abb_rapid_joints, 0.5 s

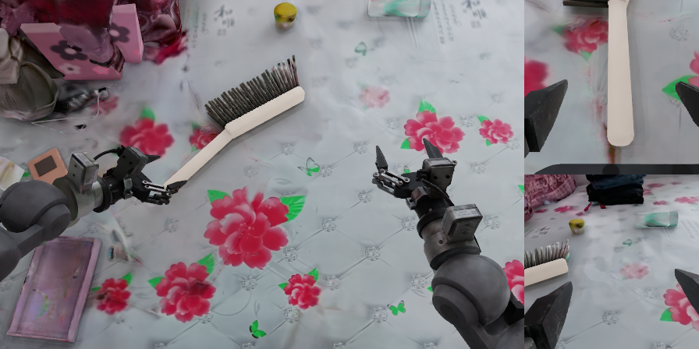R joints -63 45 22 132 56 -34 33, 540 -210 172, 95 15 -27, 16 -99 1, 88. L joints 111 20 -57 -106 -85 8 13, 534 254 78, 58 -51 -64, -66 -75 0, 88. Camera 154 2 855, 43 6 -90, 3 -100 -6
T_ROB_R: MoveAbsJ [-63.0,44.7,21.7,131.9,55.6,-34.1,32.7], vmax, fine, tool0;
T_ROB_R: g_MoveTo 88.2;
T_ROB_L: MoveAbsJ [111.2,20.0,-56.6,-106.4,-84.7,8.3,12.7], vmax, fine, tool0;
T_ROB_L: g_MoveTo 88.2;

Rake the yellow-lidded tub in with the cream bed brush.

T_ROB_L: MoveAbsJ [119.4,24.4,-57.5,-103.6,-85.9,1.7,10.1], vmax, fine, tool0;
T_ROB_L: g_MoveTo 65.9;
